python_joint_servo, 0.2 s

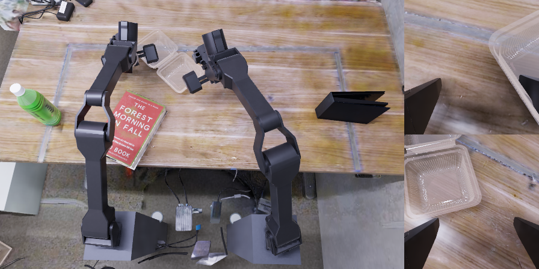R joints 22 125 108 -40 -1 -8, 508 -33 104, 49 23 -84, 50 -86 6, 85. L joints -4 142 119 -35 -12 -19, 606 244 32, 54 17 -82, 31 -95 1, 86. Camera 3 -24 882, 35 1 -94, 2 -100 0
right.servo_j([0.392, 2.185, 1.888, -0.703, -0.020, -0.142])
right.gripper.move(0.085)
left.servo_j([-0.075, 2.472, 2.084, -0.607, -0.212, -0.324])
left.gripper.move(0.086)

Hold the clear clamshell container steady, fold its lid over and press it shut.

left.servo_j([-0.070, 2.386, 1.930, -0.566, -0.256, -0.408])
